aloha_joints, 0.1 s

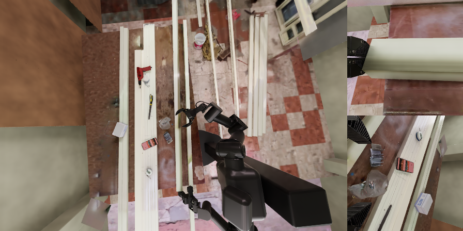R joints 35 -10 -59 -140 -7 42 72, 274 -434 264, 75 33 -57, 41 -91 1, 105. L joints 18 52 -29 -123 -50 39 -37, 342 279 26, 53 -4 -85, -85 7 -53, 0. Camera 318 -407 1231, -1 -8 -100, -99 12 0
[0.320, 0.909, -0.511, -2.143, -0.875, 0.675, -0.651, 0.00, 0.619, -0.182, -1.025, -2.439, -0.122, 0.737, 1.253, 1.00]

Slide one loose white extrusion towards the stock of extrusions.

[0.311, 0.894, -0.528, -2.148, -0.889, 0.681, -0.661, 0.00, 0.619, -0.182, -1.025, -2.439, -0.122, 0.737, 1.253, 1.00]
